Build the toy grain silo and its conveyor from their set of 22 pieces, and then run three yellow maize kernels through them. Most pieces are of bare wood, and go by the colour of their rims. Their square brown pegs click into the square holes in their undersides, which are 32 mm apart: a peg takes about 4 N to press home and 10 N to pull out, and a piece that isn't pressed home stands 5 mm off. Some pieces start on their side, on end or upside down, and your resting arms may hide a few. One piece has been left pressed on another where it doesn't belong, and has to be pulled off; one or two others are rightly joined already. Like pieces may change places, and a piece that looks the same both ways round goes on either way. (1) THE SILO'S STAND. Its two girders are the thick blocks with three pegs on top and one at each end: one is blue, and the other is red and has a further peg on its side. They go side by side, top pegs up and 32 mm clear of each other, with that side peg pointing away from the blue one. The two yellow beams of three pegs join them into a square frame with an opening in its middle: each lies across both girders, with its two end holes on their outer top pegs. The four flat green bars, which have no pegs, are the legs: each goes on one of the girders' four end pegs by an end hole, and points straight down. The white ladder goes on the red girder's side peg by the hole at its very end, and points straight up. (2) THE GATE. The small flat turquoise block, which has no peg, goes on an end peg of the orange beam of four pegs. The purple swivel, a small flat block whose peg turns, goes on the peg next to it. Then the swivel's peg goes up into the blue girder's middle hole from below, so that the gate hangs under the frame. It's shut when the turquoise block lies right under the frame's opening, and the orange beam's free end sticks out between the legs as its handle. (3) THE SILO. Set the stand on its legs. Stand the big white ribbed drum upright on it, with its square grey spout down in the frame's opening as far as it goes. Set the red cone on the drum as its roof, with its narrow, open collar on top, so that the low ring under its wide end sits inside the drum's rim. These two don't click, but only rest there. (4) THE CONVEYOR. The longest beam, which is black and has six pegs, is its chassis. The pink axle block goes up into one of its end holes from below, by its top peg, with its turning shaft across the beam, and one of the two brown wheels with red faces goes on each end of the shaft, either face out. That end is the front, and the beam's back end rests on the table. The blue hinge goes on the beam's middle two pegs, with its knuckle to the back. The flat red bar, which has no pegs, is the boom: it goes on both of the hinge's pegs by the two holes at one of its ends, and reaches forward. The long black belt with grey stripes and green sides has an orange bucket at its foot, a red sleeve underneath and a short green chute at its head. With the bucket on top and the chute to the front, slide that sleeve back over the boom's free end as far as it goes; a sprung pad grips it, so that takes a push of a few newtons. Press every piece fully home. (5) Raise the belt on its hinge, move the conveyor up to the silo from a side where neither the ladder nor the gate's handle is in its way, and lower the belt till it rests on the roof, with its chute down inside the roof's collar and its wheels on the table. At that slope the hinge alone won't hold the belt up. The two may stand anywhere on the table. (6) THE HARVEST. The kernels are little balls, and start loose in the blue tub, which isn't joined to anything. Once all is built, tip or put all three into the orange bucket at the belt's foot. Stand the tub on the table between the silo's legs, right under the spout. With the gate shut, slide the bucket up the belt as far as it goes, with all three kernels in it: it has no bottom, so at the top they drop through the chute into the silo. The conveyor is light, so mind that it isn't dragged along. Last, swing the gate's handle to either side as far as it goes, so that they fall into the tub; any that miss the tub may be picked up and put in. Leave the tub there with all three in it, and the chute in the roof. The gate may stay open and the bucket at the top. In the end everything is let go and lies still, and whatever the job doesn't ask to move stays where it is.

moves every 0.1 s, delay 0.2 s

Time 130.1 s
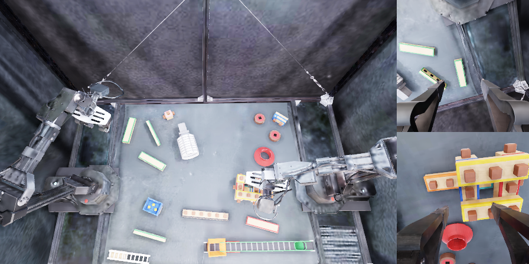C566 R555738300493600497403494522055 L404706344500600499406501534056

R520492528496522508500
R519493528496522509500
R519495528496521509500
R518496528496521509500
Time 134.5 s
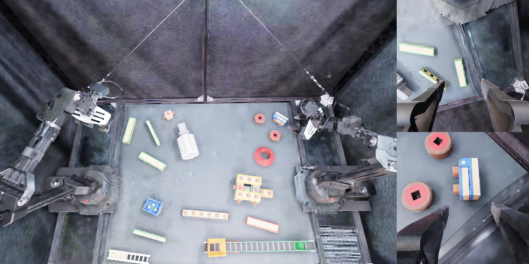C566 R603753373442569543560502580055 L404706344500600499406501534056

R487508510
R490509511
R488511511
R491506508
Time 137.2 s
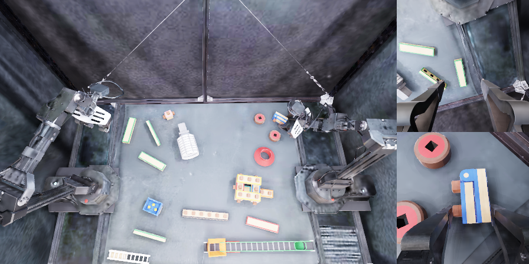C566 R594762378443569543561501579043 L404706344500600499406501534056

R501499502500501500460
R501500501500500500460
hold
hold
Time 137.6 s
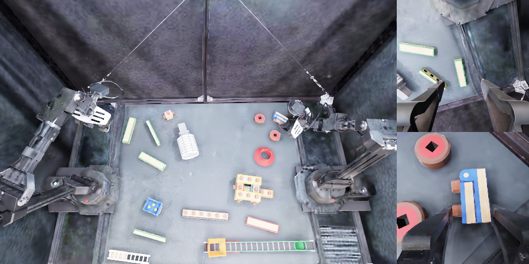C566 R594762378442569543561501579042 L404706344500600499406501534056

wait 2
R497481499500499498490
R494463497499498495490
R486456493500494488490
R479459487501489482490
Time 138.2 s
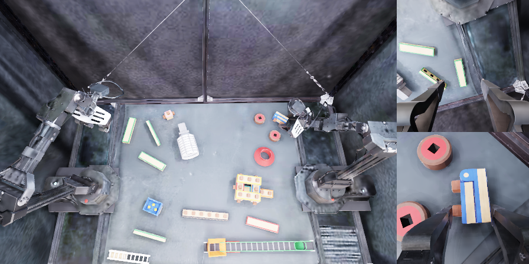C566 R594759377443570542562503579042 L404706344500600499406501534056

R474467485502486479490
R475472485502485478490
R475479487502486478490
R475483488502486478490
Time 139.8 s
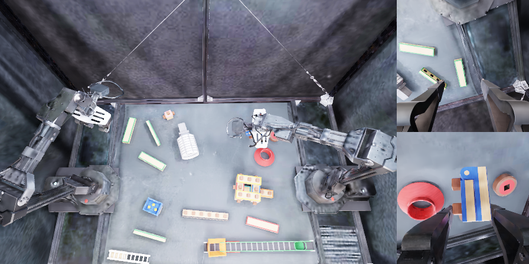C566 R559739354509597522499478597041 L404706344500600499406501534056

R470499485500489482490
R469499485500489482490
R469500485499488482490
R470501484499488481490
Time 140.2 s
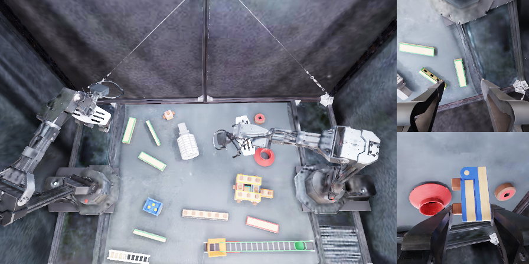C566 R550739348529593524482481597041 L404706344500600499406501534056

R470504485499488481490
R469505484499488482490
R470507484499488482490
R472507484500489483490
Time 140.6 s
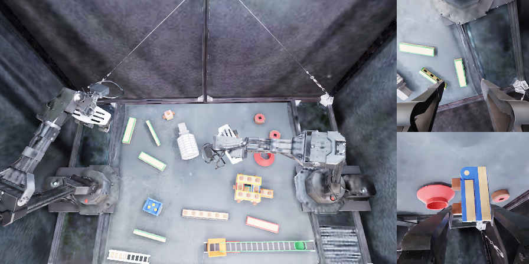C566 R541740343545585526467488594041 L404706344500600499406501534056

R479504489500492489490
R487507494500495495490
R491510498501497498490
R493512500501497498490
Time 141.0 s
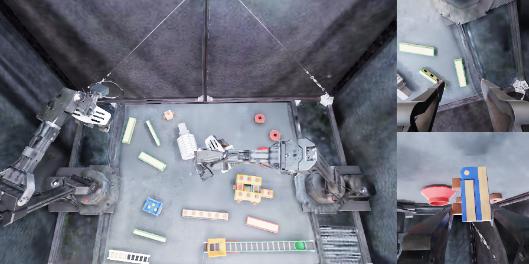C566 R532744337559574532454498589041 L404706344500600499406501534056

R493510500
R493507498500497500490
R493504498
R494504499
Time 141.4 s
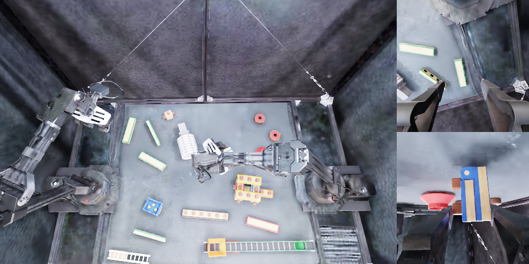C566 R531749337561572533453500588041 L404706344500600499406501534056

R495504500
R496505499
R496505499
R497504499
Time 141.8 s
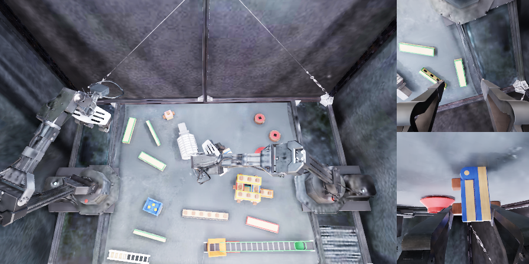C566 R530751336562571533452501588041 L404706344500600499406501534056

R496503500
R496504499
R497504499
R497504500
R496504499
R497504500
R497504499
R496503500
R497504500
R499502500500500501518
R500500501501500501518
R498501500501500501516
R496498501
R487486496
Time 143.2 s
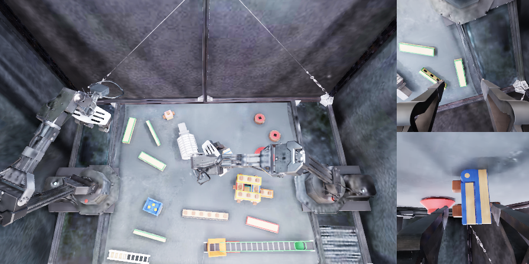C566 R530752336562571533452501588056 L404706344500600499406501534056

R476473490
R472468485501501505500
R473469484502503508500
R486479488504507512500
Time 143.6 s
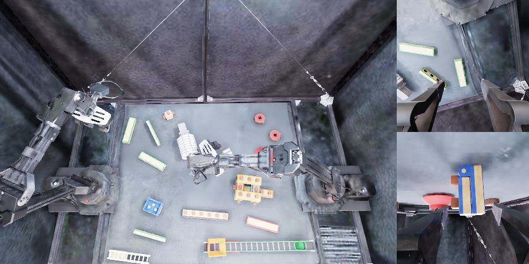C566 R527749336562571533454500589058 L404706344500600499406501534056

R497489494505510515500
R502492497506511519500
R502490498506511521500
R503491500506512521500
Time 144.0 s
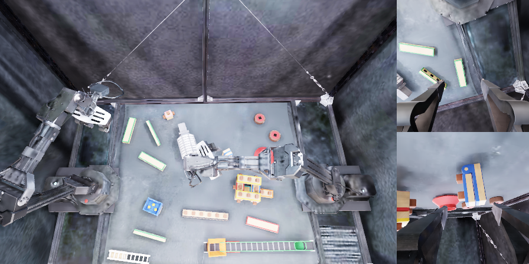C566 R523744330556577530463491592058 L404706344500600499406501534056

R503491500505512520500
R504492501505512520500
R503492501506512521500
R503492500506513521500
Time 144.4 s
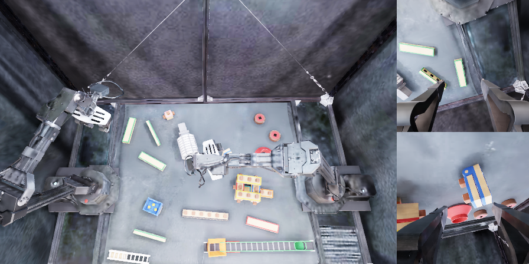C566 R525744329543586528480479596058 L404706344500600499406501534056

R503493501506513520500
R503493501506512520500
R503493502506512520500
R503493502506512520500
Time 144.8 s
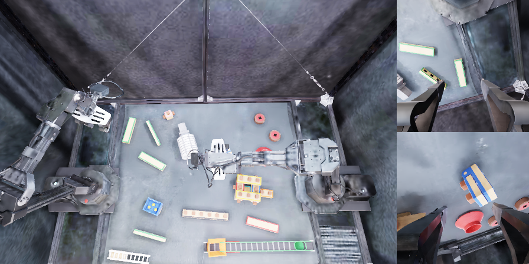C566 R527744328528592528501471596058 L404706344500600499406501534056

R503494501506512520500
R503494501507512520500
R503494500507511520500
R502494499507510520500
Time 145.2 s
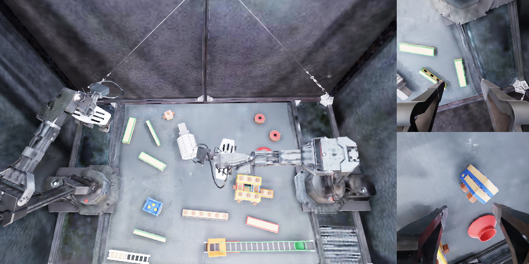C566 R529744327513594530524467591058 L404706344500600499406501534056

R502494498506510520500
R502495497506510519500
R502496498507510519500
R502496497507510519500
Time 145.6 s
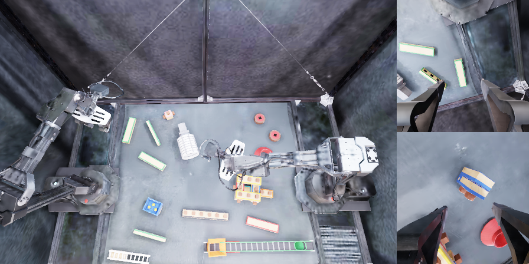C566 R531744327497593536546469583058 L404706344500600499406501534056

R501496497507510519500
R501495497507509519500
R502496498507509519500
R502496497507509519500
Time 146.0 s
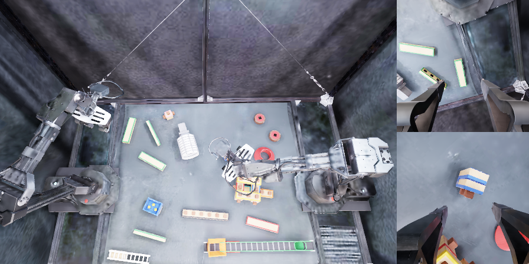C566 R532744326484588544565475572058 L404706344500600499406501534056

R502496497507509518500
R502496497507508517500
R503497497507508517500
R501500499506506514500
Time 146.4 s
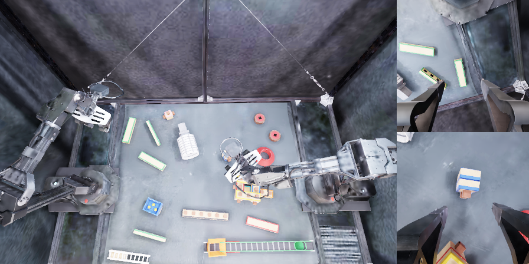C566 R534744326474580554580487558058 L404706344500600499406501534056

R500503502505504510500
R498504504504502508500
R499506503503501506500
R499505501502499503500
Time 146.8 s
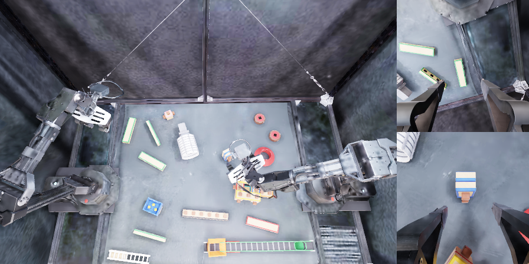C566 R534744326467572561587499549058 L404706344500600499406501534056

R500504499
R500503498
R500503498
R499502498
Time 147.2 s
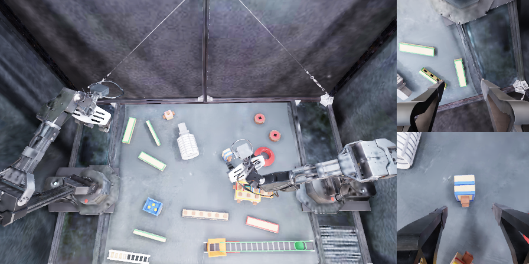C566 R534745327465569563588502547058 L404706344500600499406501534056

R499502498
R500502498
R501502499
hold
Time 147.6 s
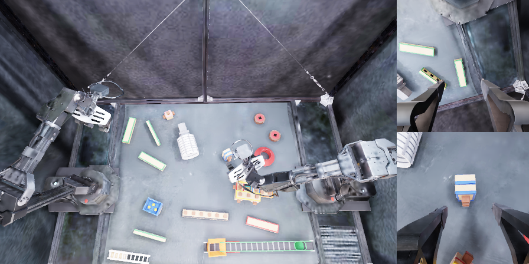C566 R534745327464569563588501548058 L404706344500600499406501534056

hold
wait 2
R492508506500502500500
R485516514500504500500
R485511513500503501500
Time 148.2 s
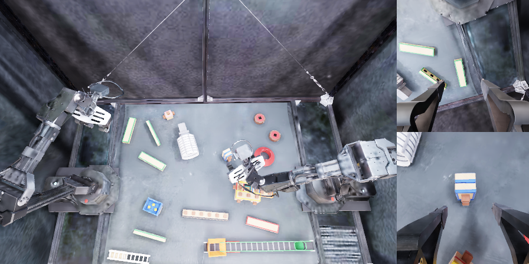C566 R534746327465569563587501549058 L404706344500600499406501534056

R488509517500503502500
R489510517
R490511517
R492507514
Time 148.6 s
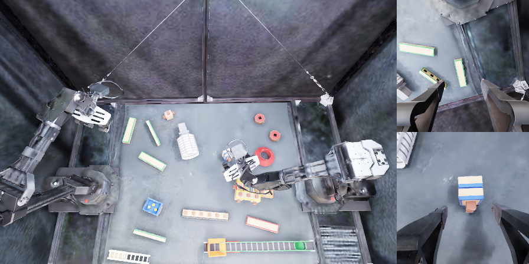C566 R530752330466570563588500547058 L404706344500600499406501534056

R492505512
R493504511
R493502511
R494501510
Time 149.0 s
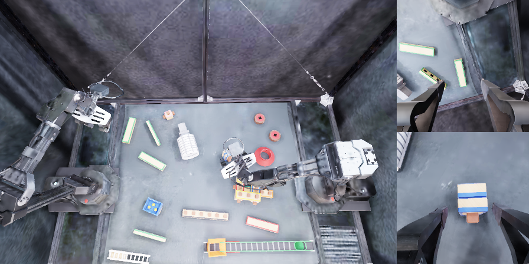C566 R528756333466570563589500546058 L404706344500600499406501534056

R494501510
R495500509
R498499507
R500498505500501501500
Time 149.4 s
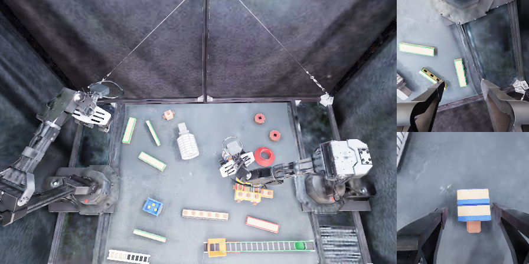C566 R527758335466570563588500547058 L404706344500600499406501534056

R501497504
R501498505
R501497505
R501498505
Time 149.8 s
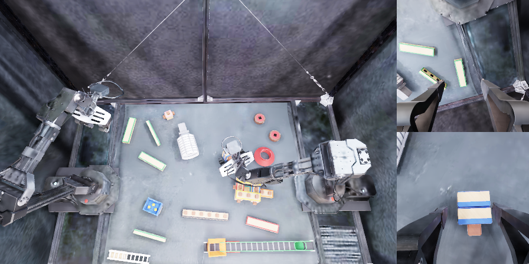C566 R527759336466570563588501547058 L404706344500600499406501534056

R501498504
R502497504
R501498504
R501498502
R500498501
R499498500
R500498500
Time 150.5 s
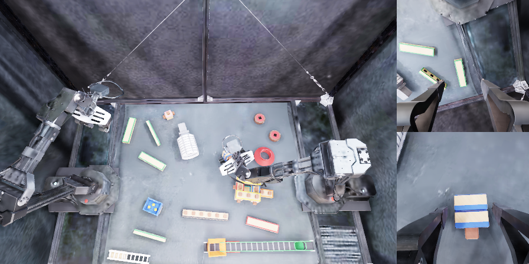C566 R527759337466570564589501546058 L404706344500600499406501534056

hold
hold
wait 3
R500500500500500500460
R500500500500500499460
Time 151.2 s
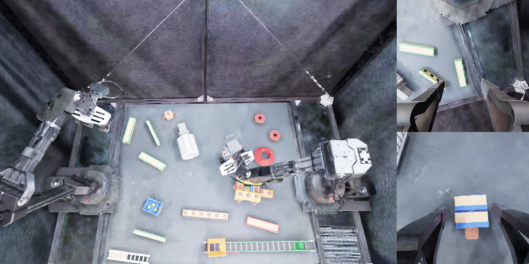C566 R527758337466569564589501546058 L404706344500600499406501534056

R499500500500500500460
R499500500500500500470
R499500500501500500470
R499499500501499500470
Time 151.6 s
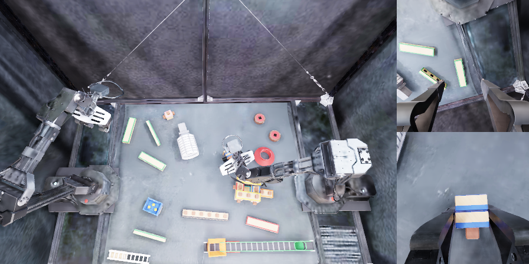C566 R527758337467570564589501545031 L404706344500600499406501534056

hold
hold
hold
hold
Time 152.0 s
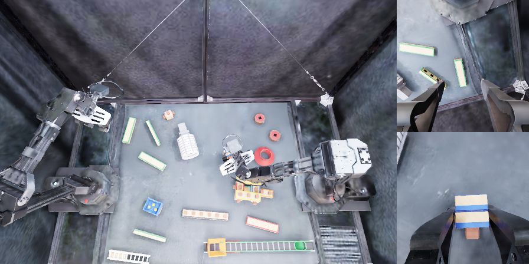C566 R527758337467569564589501546031 L404706344500600499406501534056

R499483497500497498490
R498465495501494496490
R494460492504489494490
R491467488505486493490
R491475484505483491490
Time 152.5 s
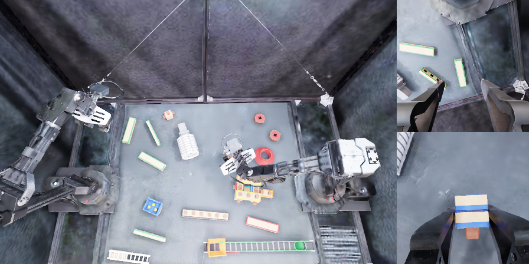C566 R528752337466570563586496551031 L404706344500600499406501534056

R490476484505482490490
R490477485506482490490
R490478485506481491490
R490481484506481491490
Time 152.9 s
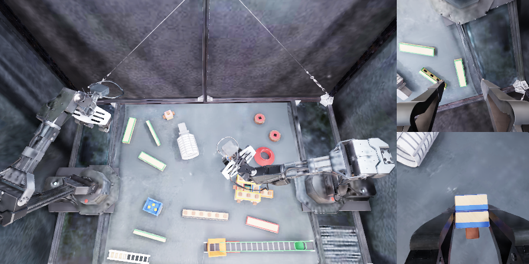C566 R526743333462570561572481567031 L404706344500600499406501534056

R490482484506481491490
R489484484506482491490
R489486484506481491490
R489488484506481491490
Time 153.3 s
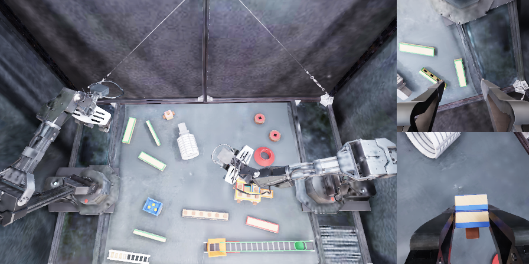C566 R525738329458570557551466579031 L404706344500600499406501534056

R489489484506481492490
R489490483507481492490
R488491483507481493490
R489491482507481493490
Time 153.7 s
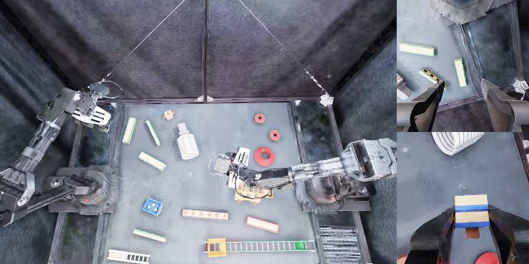C566 R523735325455571554527453584031 L404706344500600499406501534056

R489492482507481492490
R489492483507481493490
R489494482507480493490
R489495482507480493490
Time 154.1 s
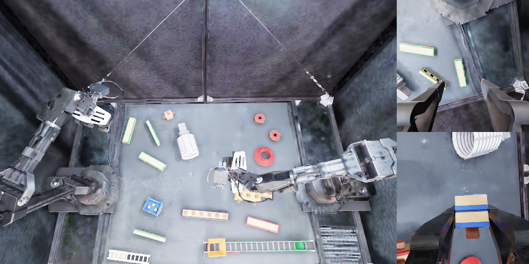C566 R521733320451572550501443582031 L404706344500600499406501534056

R489496483508481493490
R489495483508481493490
R489496482508480493490
R489496482508480493490
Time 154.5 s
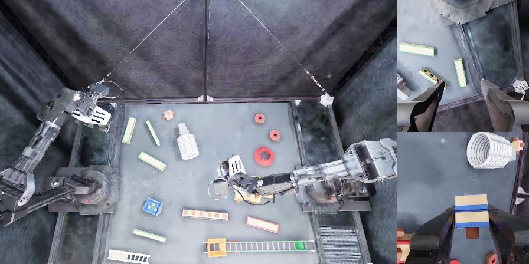C566 R518733316448572546475436573031 L404706344500600499406501534056

R489497482508481494490
R490497482508481494490
R489497482509481494490
R490498482509480494490
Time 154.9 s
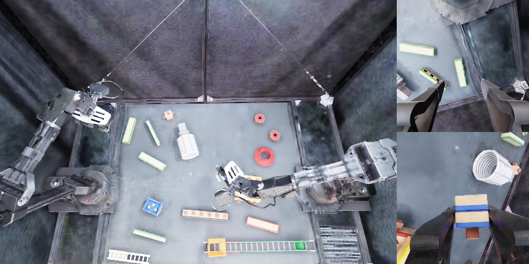C566 R516732312445572541453432556031 L404706344500600499406501534056

R489498482509480494490
R490499482509480494490
R490500482509481494490
R490500481509481494490
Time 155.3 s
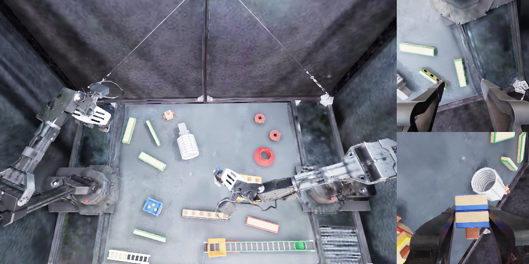C566 R514731307441572536436431534031 L404706344500600499406501534056

R490499482509481494490
R490500481509481494490
R490500482510481495490
R490500481510480495490
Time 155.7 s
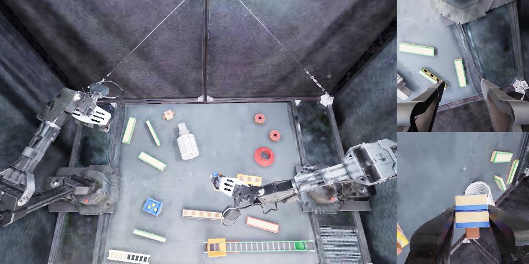C566 R511731302439573532425434509031 L404706344500600499406501534056

R490499482510480495490
R491501482510481495490
R491501482510481495490
R491502481510481495490
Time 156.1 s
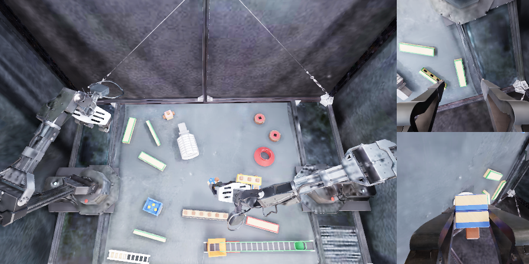C566 R509731297437573528422440481031 L404706344500600499406501534056

R490502481510481496490
R491503482510481496490
R491504481510480496490
R491504481511480497490
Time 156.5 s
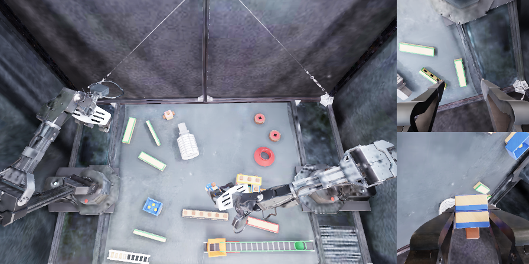C566 R507732292436573524426449456031 L404706344500600499406501534056

R490504481511480497490
R491506481511480497490
R491507482511480497490
R492510482512480497490
